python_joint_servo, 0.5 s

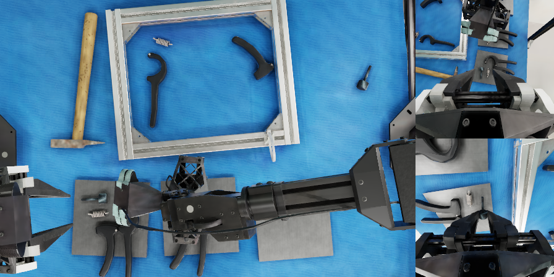R joints 10 38 -14 0 67 15, -85 26 39, 1 -1 -100, 100 -9 1, 17. L joints -41 -39 57 36 46 -70, -96 228 175, 1 -64 -77, -99 -12 9, 41. Camera 1 -3 836, 2 -1 -100, -2 -100 1
right.servo_j([0.180, 0.655, -0.238, -0.004, 1.162, 0.270])
right.gripper.move(0.017)
left.servo_j([-0.722, -0.674, 0.998, 0.627, 0.794, -1.217])
left.gripper.move(0.041)

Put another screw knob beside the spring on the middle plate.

right.servo_j([0.181, 0.690, -0.225, -0.008, 1.140, 0.273])
right.gripper.move(0.000)
